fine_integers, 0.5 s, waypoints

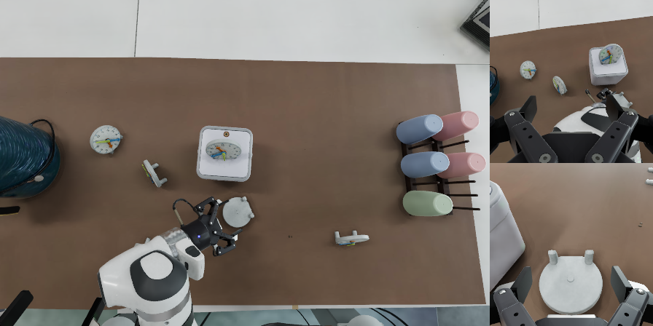R 409 27 76, 33 -69 -64, -90 -43 -1, 87. L 341 226 450, 67 -4 -74, -12 -99 -5, 86. Camera 467 7 765, 14 -1 -99, 0 -100 1
40930,2736,7633,21076,-13342,9979,8733,34090,22624,44960,-29219,2101,-11220,8591

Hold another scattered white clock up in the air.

40840,2989,7339,20990,-13267,10019,8760,34090,22624,44959,-29215,2089,-11184,8596
